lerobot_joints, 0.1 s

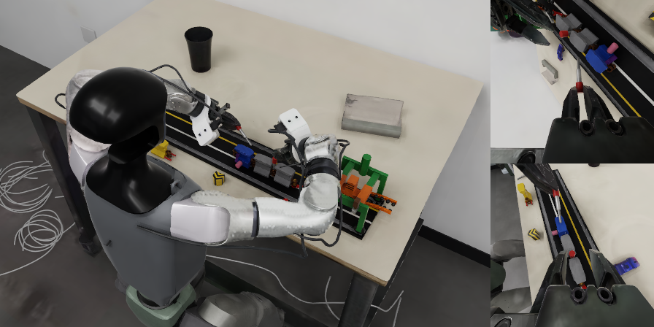R joints -64 -55 60 17 54 22 48, 356 -77 96, 24 72 -65, 95 -32 0, 32. L joints -79 65 -83 -9 7 -1 -29, 351 51 116, 55 -52 -65, -33 57 -75, 10. Camera -354 -464 923, 56 39 -73, 57 -82 0
{"right_j1.pos": -63.7, "right_j2.pos": -54.9, "right_j3.pos": 60.5, "right_j4.pos": 17.4, "right_j5.pos": 53.7, "right_j6.pos": 21.9, "right_j7.pos": 47.9, "right_grip.pos": 37, "left_j1.pos": -78.9, "left_j2.pos": 65.1, "left_j3.pos": -82.7, "left_j4.pos": -9.5, "left_j5.pos": 7.4, "left_j6.pos": -0.7, "left_j7.pos": -29.0, "left_grip.pos": 12}

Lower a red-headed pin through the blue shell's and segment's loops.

{"right_j1.pos": -63.7, "right_j2.pos": -54.9, "right_j3.pos": 60.5, "right_j4.pos": 17.4, "right_j5.pos": 53.7, "right_j6.pos": 21.9, "right_j7.pos": 47.9, "right_grip.pos": 38, "left_j1.pos": -78.8, "left_j2.pos": 65.1, "left_j3.pos": -82.5, "left_j4.pos": -9.5, "left_j5.pos": 7.4, "left_j6.pos": -0.6, "left_j7.pos": -29.0, "left_grip.pos": 0}
